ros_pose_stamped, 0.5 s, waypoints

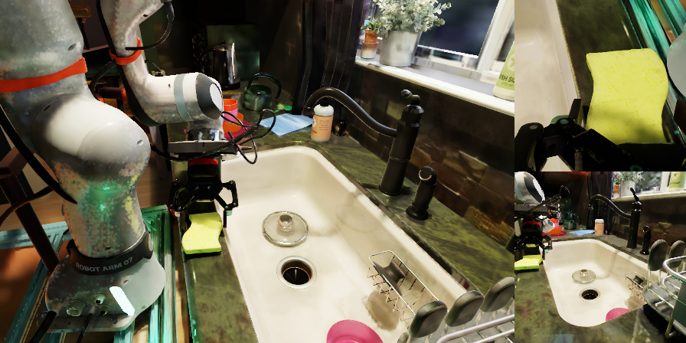R 156 56 17, -13 -68 -72, -98 18 1, 88. Camera 163 -428 454, 19 83 -52, 97 -23 0
pose: {position: {x: 0.1562, y: 0.0557, z: 0.0168}, orientation: {x: 0.593, y: -0.712, z: 0.239, w: 0.291}}
gripper: {position: 0.0885}

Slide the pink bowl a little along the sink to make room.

pose: {position: {x: 0.1630, y: 0.0602, z: 0.0557}, orientation: {x: 0.580, y: -0.728, z: 0.233, w: 0.281}}
gripper: {position: 0.0888}
